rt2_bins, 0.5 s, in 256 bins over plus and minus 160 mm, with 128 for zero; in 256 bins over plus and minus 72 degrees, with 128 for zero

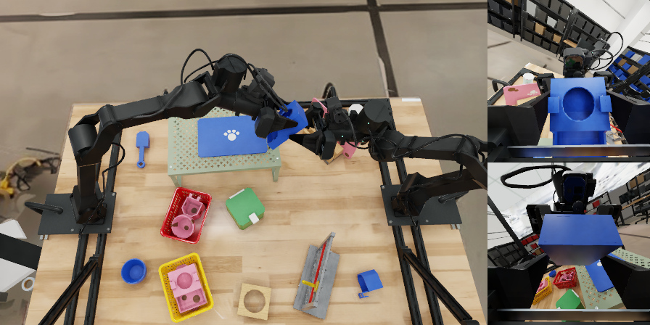R 132 -111 275, 4 100 8, 89 0 -46, 79. L 150 -106 307, -15 -95 -29, -89 0 46, 74. Camera -308 7 1020, 43 0 -90, -2 -100 -2

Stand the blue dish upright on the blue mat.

0 128 117 128 128 128 128 0 128 128 128 128 128 128 148
